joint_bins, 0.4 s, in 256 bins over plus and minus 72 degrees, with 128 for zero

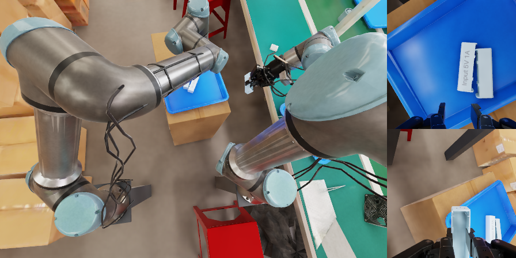R joints 51 -82 118 -102 -64 -28, 445 -345 103, -1 57 -82, 29 78 55, 23. L joints 45 -49 77 -123 -95 -22, 607 -140 41, -1 -11 -99, 38 92 -10, 40. Camera 68 -3 764, 27 -9 -96, -11 -99 6

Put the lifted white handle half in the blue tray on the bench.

110 121 132 119 110 143 0 128 130 128 127 129 128 116
